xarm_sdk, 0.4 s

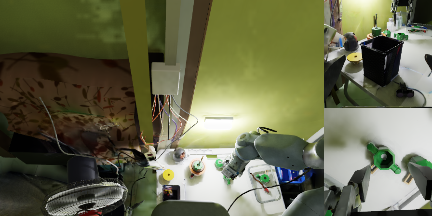R 372 -256 77, -4 4 -100, 65 76 0, 54. L 189 96 127, 67 -74 -9, -74 -67 0, 101. Camera 15 54 1300, 49 1 -87, 2 -100 0
right.set_servo_cartesian([372.5, -256.2, 76.9, 180.0, -3.3, 139.6])
right.set_gripper_position(456)
left.set_servo_cartesian([189.0, 96.0, 127.3, -177.4, -85.0, -50.4])
left.set_gripper_position(845)

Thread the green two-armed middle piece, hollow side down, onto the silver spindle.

right.set_servo_cartesian([371.3, -265.1, 69.8, 179.9, -3.2, 139.2])
right.set_gripper_position(461)
left.set_servo_cartesian([188.9, 95.9, 127.2, -177.9, -84.9, -50.0])
left.set_gripper_position(849)
